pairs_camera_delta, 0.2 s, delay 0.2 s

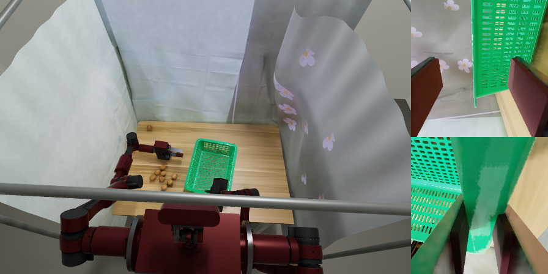R 8 309 1318, -50 15 85, -22 93 -30, 15. L -148 96 1437, 99 13 -5, -2 51 86, 50. Camera 1393, 2 -51 -86

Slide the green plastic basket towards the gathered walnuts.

R: position x=-20 y=+13 z=-8 rotation rx=-0.2 ry=-1.2 rz=-1.9 grip=-15 | L: position x=-2 y=+0 z=+1 rotation rx=+0.4 ry=-0.1 rz=+0.1 grip=+1
